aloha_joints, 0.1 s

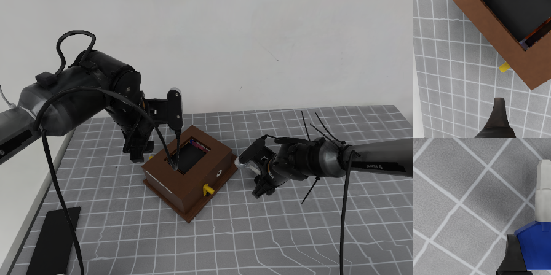R joints 37 110 -58 -29 28 18, 339 -114 42, 34 -1 -94, 63 -74 24, 39. L joints -26 93 -77 12 63 55, 345 182 218, 33 6 -94, -94 -5 -33, 48. Camera 11 38 597, 66 2 -75, 0 -100 -3
[-0.455, 1.628, -1.340, 0.211, 1.102, 0.955, 0.48, 0.638, 1.912, -1.012, -0.510, 0.490, 0.316, 0.40]

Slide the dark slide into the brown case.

[-0.386, 1.577, -1.286, 0.197, 1.140, 0.948, 0.48, 0.738, 1.894, -1.022, -0.580, 0.527, 0.411, 0.00]
